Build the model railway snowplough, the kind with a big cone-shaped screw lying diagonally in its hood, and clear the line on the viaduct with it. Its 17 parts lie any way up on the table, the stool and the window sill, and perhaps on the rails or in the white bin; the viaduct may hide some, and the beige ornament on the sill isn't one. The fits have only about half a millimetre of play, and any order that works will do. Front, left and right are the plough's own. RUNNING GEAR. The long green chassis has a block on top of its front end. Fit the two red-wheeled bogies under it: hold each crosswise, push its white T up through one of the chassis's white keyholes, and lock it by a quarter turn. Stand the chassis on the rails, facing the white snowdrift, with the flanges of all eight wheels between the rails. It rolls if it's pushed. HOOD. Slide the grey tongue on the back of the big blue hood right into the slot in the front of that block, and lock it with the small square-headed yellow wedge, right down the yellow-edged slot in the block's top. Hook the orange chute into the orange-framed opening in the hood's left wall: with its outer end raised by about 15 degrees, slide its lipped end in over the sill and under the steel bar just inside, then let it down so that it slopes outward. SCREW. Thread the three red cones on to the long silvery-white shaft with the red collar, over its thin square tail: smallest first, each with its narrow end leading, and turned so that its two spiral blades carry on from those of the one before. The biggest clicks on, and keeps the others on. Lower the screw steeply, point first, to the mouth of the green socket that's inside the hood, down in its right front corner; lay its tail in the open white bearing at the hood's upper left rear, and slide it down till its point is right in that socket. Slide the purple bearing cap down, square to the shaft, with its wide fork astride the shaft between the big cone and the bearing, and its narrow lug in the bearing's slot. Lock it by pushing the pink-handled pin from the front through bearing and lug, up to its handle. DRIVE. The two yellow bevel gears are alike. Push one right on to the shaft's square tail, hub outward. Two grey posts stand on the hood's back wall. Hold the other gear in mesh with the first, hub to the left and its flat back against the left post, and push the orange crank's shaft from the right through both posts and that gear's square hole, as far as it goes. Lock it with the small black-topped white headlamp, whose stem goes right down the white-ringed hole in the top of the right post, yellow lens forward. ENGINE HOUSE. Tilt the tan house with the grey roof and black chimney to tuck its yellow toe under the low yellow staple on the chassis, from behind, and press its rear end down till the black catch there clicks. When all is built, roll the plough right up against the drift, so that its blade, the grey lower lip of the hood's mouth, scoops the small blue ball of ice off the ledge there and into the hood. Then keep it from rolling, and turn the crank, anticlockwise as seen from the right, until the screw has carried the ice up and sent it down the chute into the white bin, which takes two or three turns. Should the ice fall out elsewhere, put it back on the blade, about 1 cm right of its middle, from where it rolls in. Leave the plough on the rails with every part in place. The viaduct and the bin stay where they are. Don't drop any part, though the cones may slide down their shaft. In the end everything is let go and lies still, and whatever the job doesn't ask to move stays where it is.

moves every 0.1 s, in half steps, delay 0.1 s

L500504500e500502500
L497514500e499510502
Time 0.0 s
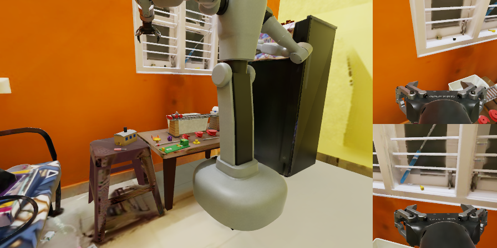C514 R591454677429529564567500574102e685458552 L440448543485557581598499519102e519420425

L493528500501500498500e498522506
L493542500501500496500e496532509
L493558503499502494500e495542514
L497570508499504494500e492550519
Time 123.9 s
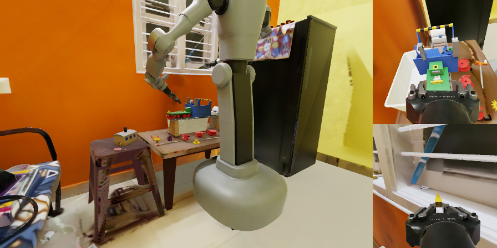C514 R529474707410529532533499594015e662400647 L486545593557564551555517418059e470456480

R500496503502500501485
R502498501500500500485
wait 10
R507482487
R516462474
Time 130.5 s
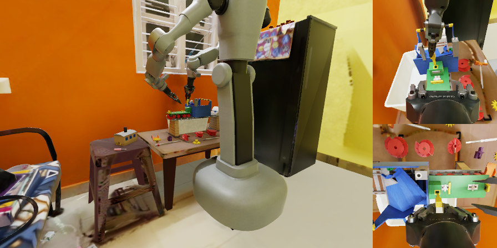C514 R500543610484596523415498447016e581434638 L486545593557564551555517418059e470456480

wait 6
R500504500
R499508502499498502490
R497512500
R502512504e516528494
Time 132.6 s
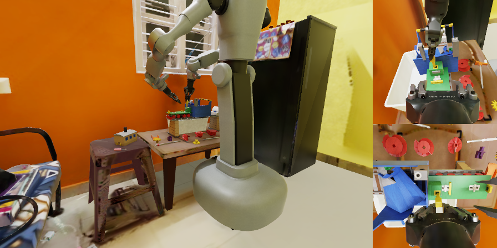C514 R500546610483596522416497446016e584440637 L486545593557564551555517418059e470456480

hold
hold
hold
R500504500e511516495
R500504500e512518494
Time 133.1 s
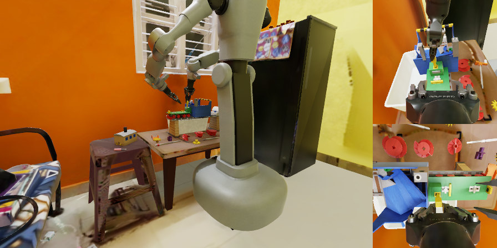C514 R500546610483596522416497446016e585441636 L486545593557564551555517418059e470456480

R501506498
R502506501
R500508500
R500512500
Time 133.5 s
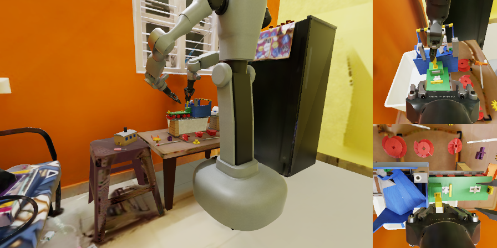C514 R500547610483596522416497447016e586444635 L486545593557564551555517418059e470456480

R500514500
R498516499e507520490
R498516499e508522489
R500516497
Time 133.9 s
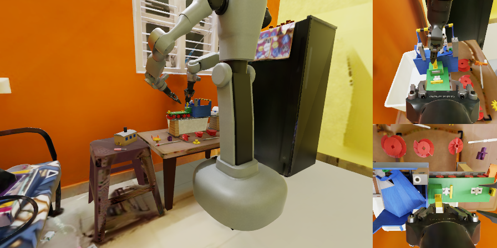C514 R500550610483596522416497446016e587446634 L486545593557564551555517418059e470456480

R500514500
R500512500
R498510499
R498510499
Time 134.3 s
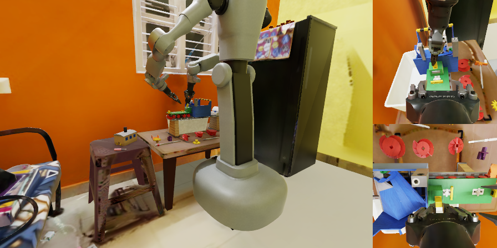C514 R500553610483596522415497447016e587448633 L486545593557564551555517418059e470456480

R498510499e507518490
R498508499e510520490
R500506500
R500504500
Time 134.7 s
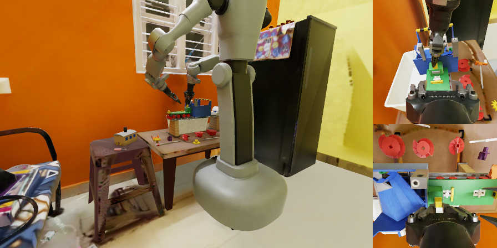C514 R500554610483596522416497446016e588450631 L486545593557564551555517418059e470456480

hold
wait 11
R500504500500498500514
R500504500500498500513
R500504500500500500511
